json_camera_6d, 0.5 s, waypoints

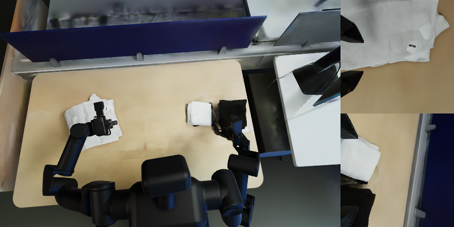R 289 20 1123, -27 -57 78, 94 -33 8, 108. L -367 62 1214, -8 0 100, 98 -20 8, 52. Camera 1302, -1 -31 -95
{"right": {"position": [0.289, 0.020, 1.123], "rotation": [-0.211, -0.755, -0.621, 0.940, -0.331, 0.084], "gripper": 0.108}, "left": {"position": [-0.367, 0.062, 1.214], "rotation": [-0.203, -0.979, -0.014, 0.976, -0.203, 0.079], "gripper": 0.052}}

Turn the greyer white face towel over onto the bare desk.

{"right": {"position": [0.289, 0.020, 1.123], "rotation": [-0.211, -0.755, -0.621, 0.940, -0.331, 0.084], "gripper": 0.108}, "left": {"position": [-0.369, 0.021, 1.264], "rotation": [-0.302, -0.938, 0.172, 0.933, -0.255, 0.253], "gripper": 0.038}}
